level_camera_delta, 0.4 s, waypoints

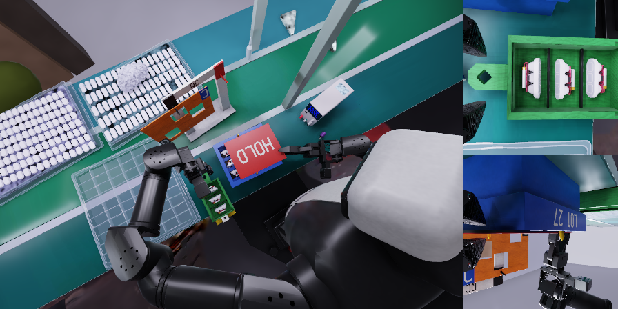R 220 813 175, -100 0 0, 0 -100 0, 14. L -133 859 57, 9 98 -18, -88 0 -47, 53. Camera 927, 0 98 19, 100 0 0

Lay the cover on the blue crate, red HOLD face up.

R505500500500500500501 L500500500500500500501
